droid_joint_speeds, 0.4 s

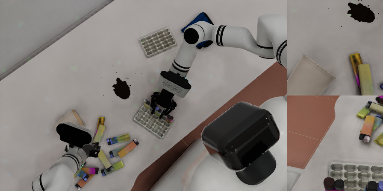R joints 38 106 -125 -47 95 64 -101, 262 -34 21, -16 62 -76, 97 25 0, 26. L joints -43 -68 164 81 72 23 -133, 338 206 66, 20 -37 -91, -90 -43 -3, 36. Camera 117 178 1203, 18 -18 -97, -70 -71 0

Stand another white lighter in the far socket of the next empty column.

[0.00, 0.00, 0.00, 0.00, 0.00, 0.00, 0.00, 0.57, 0.74, -0.51, -0.90, -0.57, -0.37, 0.36, 1.34, 0.41]
